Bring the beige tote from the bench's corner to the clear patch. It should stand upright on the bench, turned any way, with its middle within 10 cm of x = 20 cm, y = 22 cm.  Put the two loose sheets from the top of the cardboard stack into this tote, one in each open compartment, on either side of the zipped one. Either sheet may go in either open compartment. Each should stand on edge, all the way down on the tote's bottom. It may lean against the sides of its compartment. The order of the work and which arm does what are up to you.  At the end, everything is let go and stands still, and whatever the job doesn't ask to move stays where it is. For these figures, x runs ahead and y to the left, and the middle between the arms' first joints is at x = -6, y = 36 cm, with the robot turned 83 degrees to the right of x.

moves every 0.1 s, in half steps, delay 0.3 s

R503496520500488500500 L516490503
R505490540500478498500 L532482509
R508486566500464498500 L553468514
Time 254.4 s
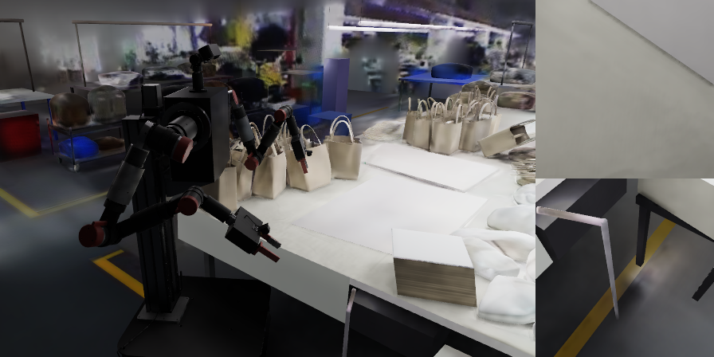C520 R507654513580560495492501400071e383637508 L549654705531595494487498401070e491641721

R511484586500452498500 L569458517
R513482592500448496500 L575452519
R513482592502448496500 L575452519
R514480594502450496500 L575452521
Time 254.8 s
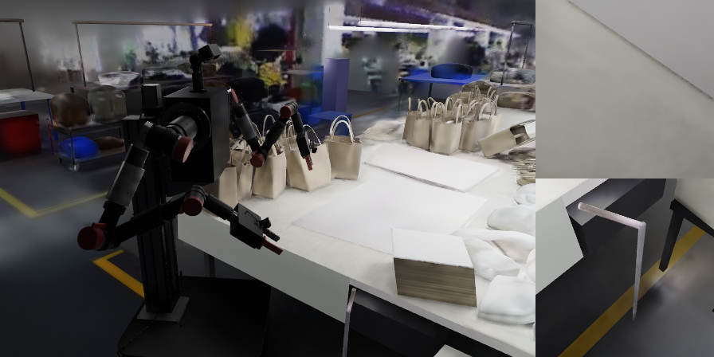C520 R509652526579559514516501401071e388637500 L558649708531595494487498401070e497636722

R514478594502450496500 L575452521
R513478592502448498500 L573452519
R513478592502448496500 L575452519
R514478596502450496500 L575452521
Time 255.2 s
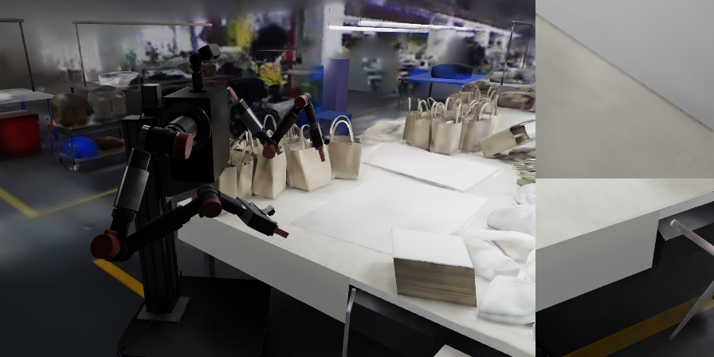C520 R511649546569558543552502415071e403639488 L573639711531595494486498401070e509624724

R510478598504450498500 L575452521
R502478604508448498500 L571454519
R492480608510448498500 L569454519
R482480615514450499500 L551466514
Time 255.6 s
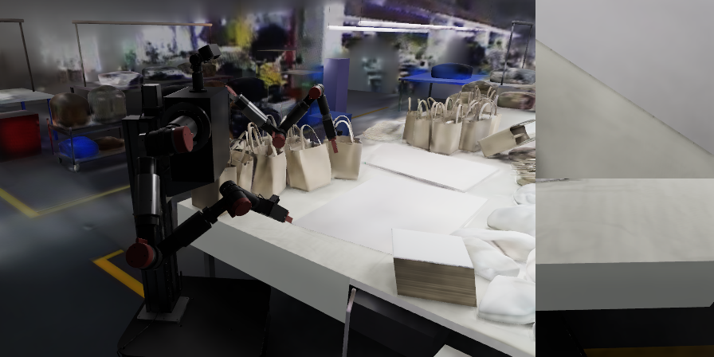C520 R512647565548558566580502441071e425643487 L589630715531595494487498401070e518610725

R474482619516452501500 L532478511
R465484621520452503500 L514490507
R457486624522452505500 L504498504
R449488626524454507500
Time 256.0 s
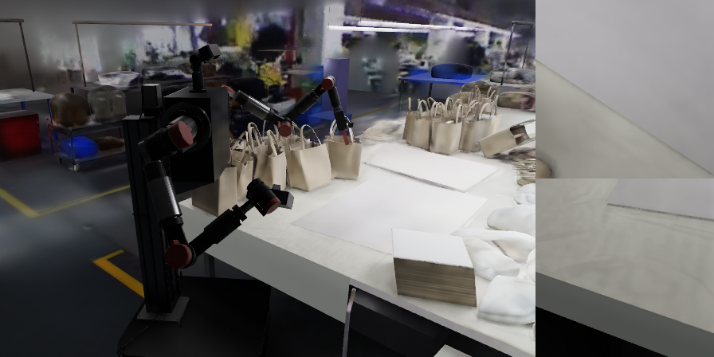C520 R509644588519552583597506474071e444646497 L599623717531595494487498401070e523599726

R445488626524456507500 L502502504
R443488624524458507500 L502500504
R443488624524458509500 L502500504
R443488624526456509500
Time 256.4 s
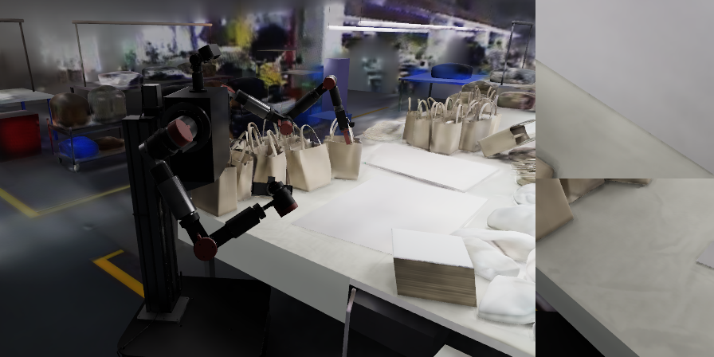C520 R497644617482537591598512514071e456647517 L600622717531595494487498401070e524598726

R443488624526456509500
R441488622524460509500
R437488622522460509500
R426488609516472505500
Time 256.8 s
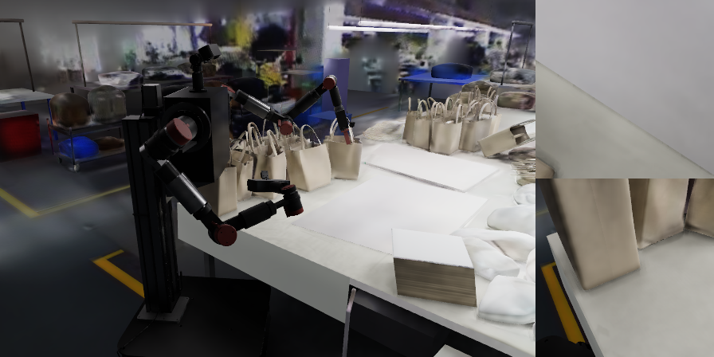C520 R486644638455522586589513543071e463644535 L600622717531595494487498401070e524598726

R416488595510486504500
R434492565506494502500
R455492540
R479494519
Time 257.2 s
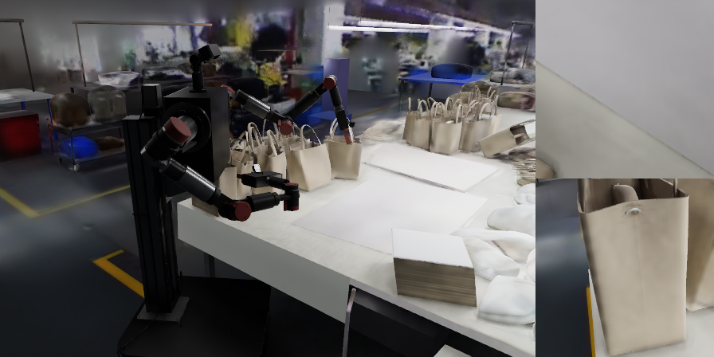C520 R469642661435510576576511564071e466637556 L600622717531595494487498401070e524598726

R494494508
R500494506
R502494506
R500494506
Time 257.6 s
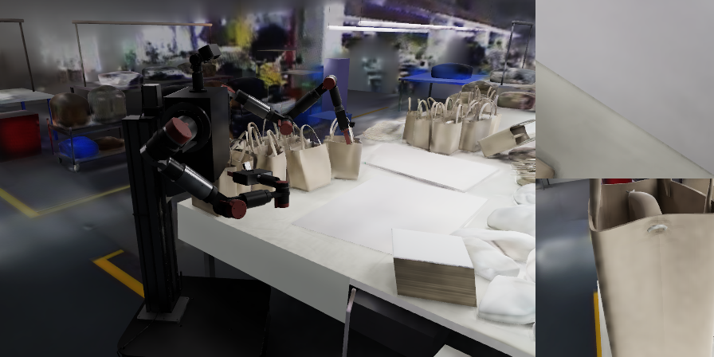C520 R465642664435510575576510564071e463637560 L600622718531595494487498401070e524598726

R500494506
R500496504
hold
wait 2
R480500513498502502473
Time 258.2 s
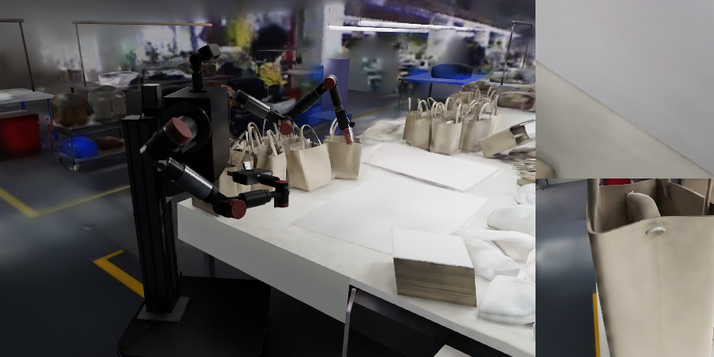C520 R465642665435510576576510564071e462638560 L600622718531595494487498401070e524598726

R461498525498504502473
R433496541498506504482
R412496553496508506494
R414498559496508504500
R426500559498506502500
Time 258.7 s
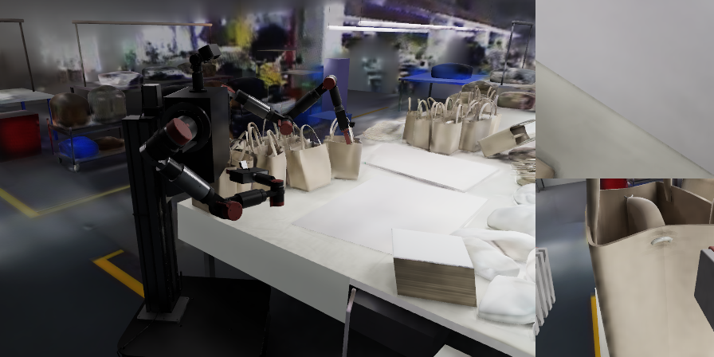C520 R457641670438509578578512561047e455639562 L600622718531595494487498401070e524598726

R444504556
R454508556
R469506539
R481502525
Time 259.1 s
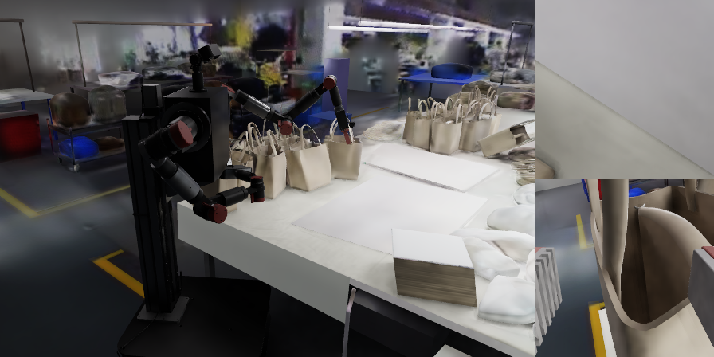C520 R441642682441509580580516558045e444641566 L600622718531595494487498401070e524598726

R490502512500500500460
R496500504500500500460
R500500500500500500464
R500500500500500500477
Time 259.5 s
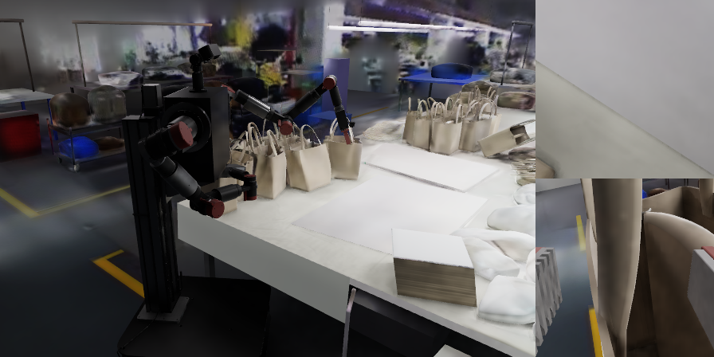C520 R437643688441510580580516558029e441639571 L600622718531595494487498401070e524598726

R502500500500500500488
R500500500502500500488
R500500500502500500488
R500490500e510502496
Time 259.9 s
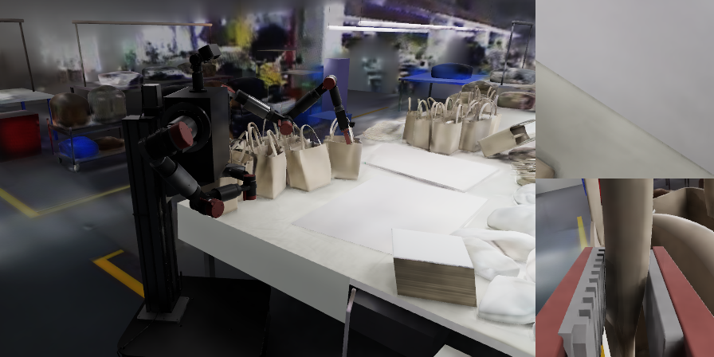C520 R437643688440509580580517558012e441639571 L600622718531595494487498401070e524598726

R500478500e512502496
R500474494
R500474488
R500486492500500500490
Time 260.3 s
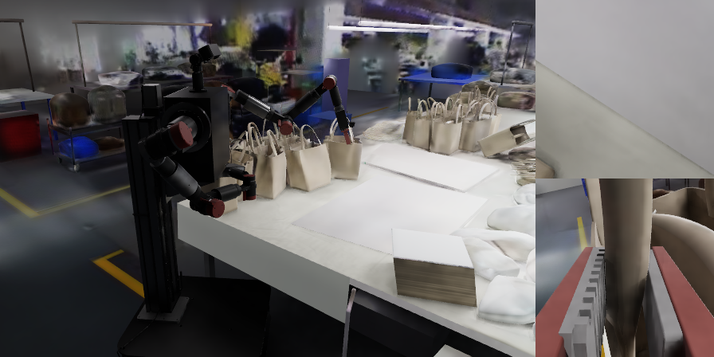C520 R436641688440510580580516558011e441639570 L600622718531595494487498401070e524598726

R500494498500500500490
R500498500500500500490
hold
hold
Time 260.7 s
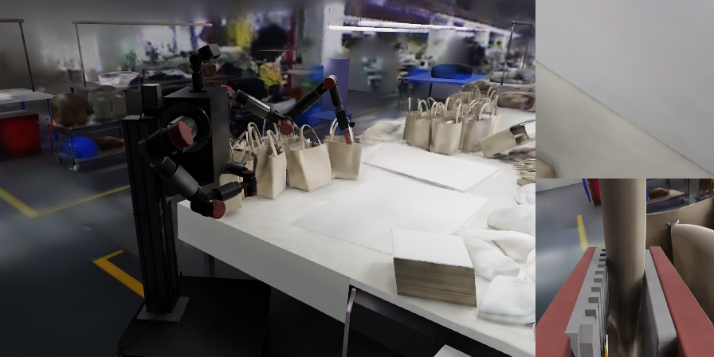C520 R436639687440510580580516558010e442640569 L600622718531595494487498401070e524598726

hold
R504498494502500506491
R506498490504500510491
R513500477507498514491
R521498467511498518491
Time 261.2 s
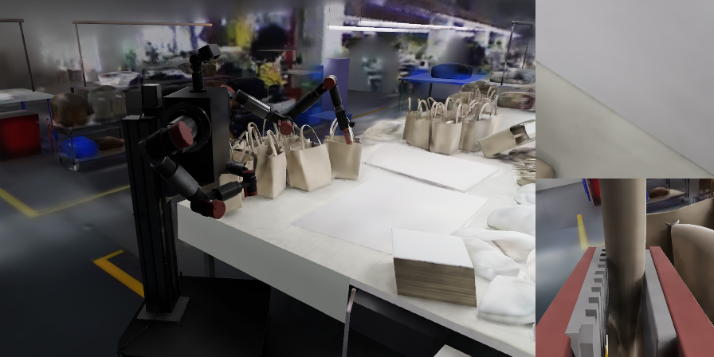C520 R437639686440508580580517558010e442640568 L600622718531595494487498401070e524598726

R538498441506498512491
R551500418
R565500416
R571500421
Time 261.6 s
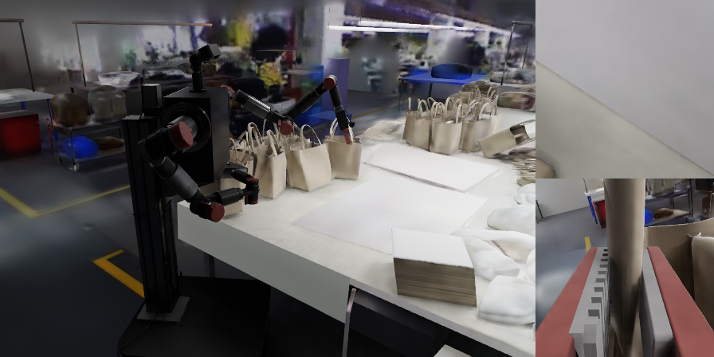C520 R441638679439499579577521560009e443642565 L600622718531595494487498401070e524598726

R582500433
R588500443500504500493
R592498447500512500493
R594496446500520500493
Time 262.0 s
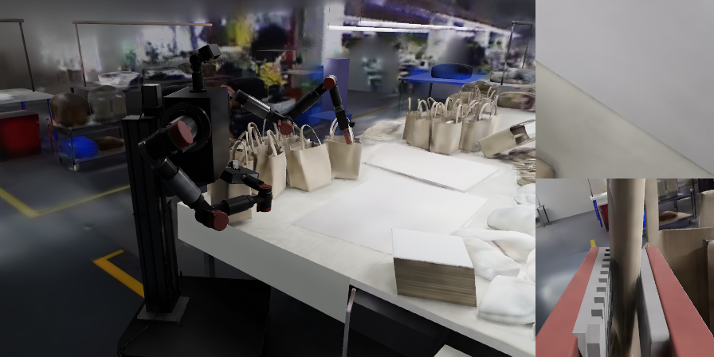C520 R458638661439498579577521560008e450645555 L600622718531595494487498401070e524598726

R586496455500534500493
R579496461500546500493
R553500476498546502494
R536504491498542502494
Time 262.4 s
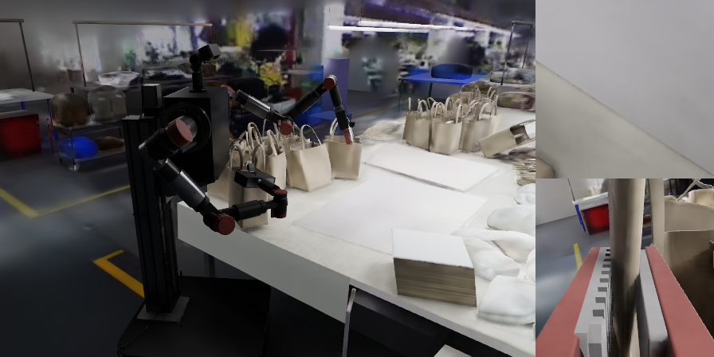C520 R475636652452499588586520547007e452646548 L600622718531595494486498401070e524598726

R524504501500542502495e406516502
R520504505500542500495e398510510
R514510505500538500495
R514518505498536500495
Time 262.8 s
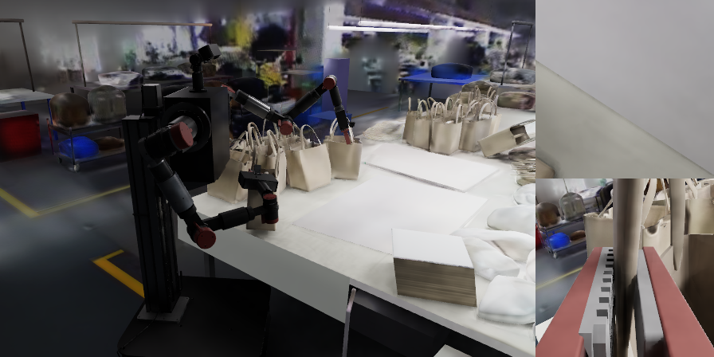C520 R484636650483498598596521517006e437651542 L600622718531595494486498401070e524598726

R508526504498520500495
R502530500496506502495
R502526500
R502520500
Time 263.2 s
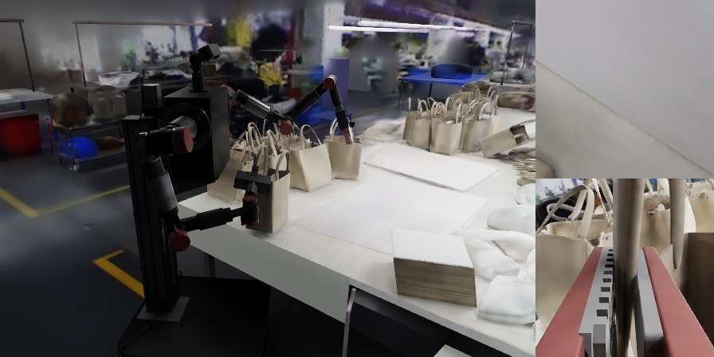C520 R486637651505497600598519496006e422652544 L600622718531595494487498401070e524598726

R504516500
R504510500
R502508500
R502508500
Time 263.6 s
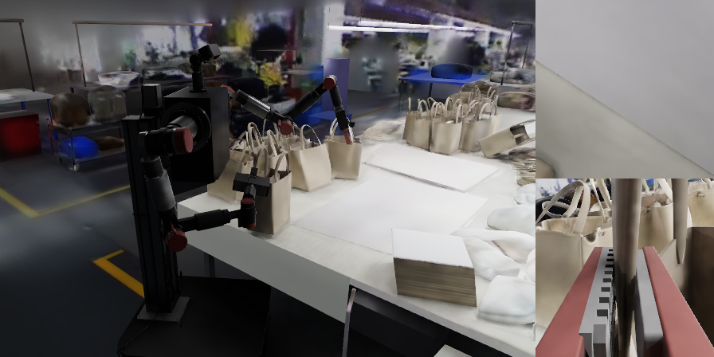C520 R486639651505497600598519496006e420651544 L600622718531595494487498401070e524598726

R502510500
R502510500
R504508500
R504508500
R502510500
R502510500
R504508500
R502508500
R502508500
R504510500
R502510500
R502508500
R504510500498502502517
R504514498498502502517
R503504486496500502511
R501482476
